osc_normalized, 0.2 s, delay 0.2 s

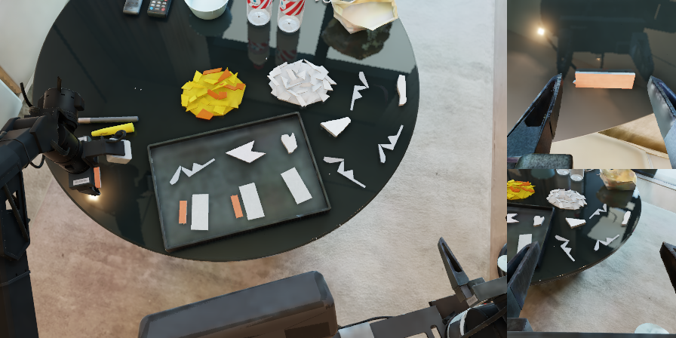R 129 -333 259, 98 2 -21, 4 -100 9, 100. L 463 265 19, 0 -1 -100, -100 4 0, 70. Camera 103 6 819, 34 -9 -94, -25 -97 0

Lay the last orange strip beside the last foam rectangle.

[0.000, 0.000, 0.000, 0.000, 0.000, 0.000, -1.00, 0.002, 0.002, -0.002, -0.005, -0.003, 0.000, 0.69]
